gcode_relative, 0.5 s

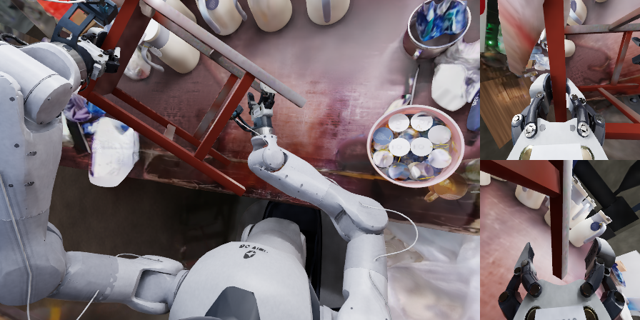R 586 110 164, 97 24 -6, 22 -74 63, 102. L 547 326 546, 59 25 -76, -42 -72 -56, 25. Camera 329 -162 954, 1 36 -93, 12 -93 -36

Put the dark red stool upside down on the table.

T1 G91 G1 X7.9 Y1.9 Z-0.4 A0.0 B0.0 C0.0 S100.9
T2 G91 G1 X0.0 Y0.0 Z0.0 A0.0 B0.0 C0.0 S0.0
